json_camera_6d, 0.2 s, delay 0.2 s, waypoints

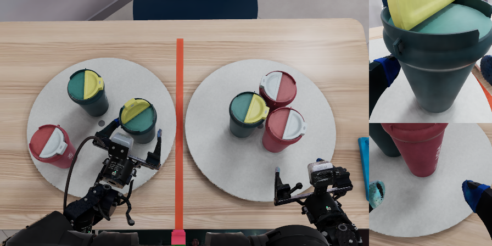R 257 96 863, -17 -63 76, 98 -19 7, 90. L -103 4 913, 36 -83 42, 93 35 -12, 90. Camera 964, -1 -34 -94
{"right": {"position": [0.257, 0.096, 0.863], "rotation": [-0.101, -0.755, -0.647, 0.980, -0.188, 0.066], "gripper": 0.090}, "left": {"position": [-0.103, 0.004, 0.913], "rotation": [0.048, -0.437, -0.898, 0.930, 0.347, -0.119], "gripper": 0.090}}

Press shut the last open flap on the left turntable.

{"right": {"position": [0.256, 0.096, 0.864], "rotation": [-0.104, -0.754, -0.648, 0.980, -0.189, 0.063], "gripper": 0.091}, "left": {"position": [-0.124, 0.038, 0.859], "rotation": [0.133, -0.582, -0.802, 0.921, 0.371, -0.117], "gripper": 0.050}}
